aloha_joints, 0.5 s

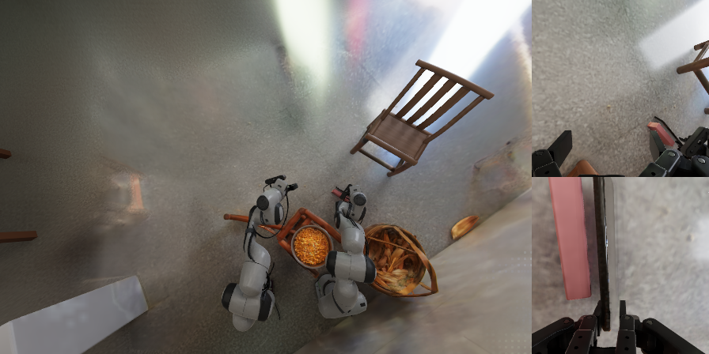R joints 12 34 -29 -116 9 158 -72, 620 -459 63, 15 -25 -96, 78 -56 27, 21. L joints 2 4 -17 -113 -27 143 -12, 654 33 358, 38 -40 -83, 15 -86 48, 88. Camera 445 82 1601, 21 8 -97, 2 -100 -8
[0.032, 0.075, -0.297, -1.977, -0.466, 2.501, -0.204, 0.99, 0.216, 0.598, -0.504, -2.030, 0.153, 2.759, -1.259, 0.24]

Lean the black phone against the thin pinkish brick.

[0.032, 0.075, -0.297, -1.977, -0.466, 2.502, -0.204, 1.00, 0.217, 0.619, -0.504, -2.035, 0.157, 2.794, -1.257, 0.70]
